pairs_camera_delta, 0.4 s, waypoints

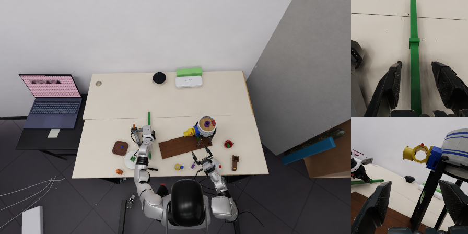R 128 182 977, -54 -84 4, 83 -54 -16, 69. L -172 97 1166, -6 -41 91, 99 -10 2, 42. Camera 1116, -1 -44 -90

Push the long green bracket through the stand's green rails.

R: position x=+0 y=+0 z=+0 rotation rx=-0.1 ry=+0.0 rz=+0.0 grip=+1 | L: position x=-2 y=-7 z=+14 rotation rx=+0.2 ry=-0.6 rz=+0.2 grip=-1
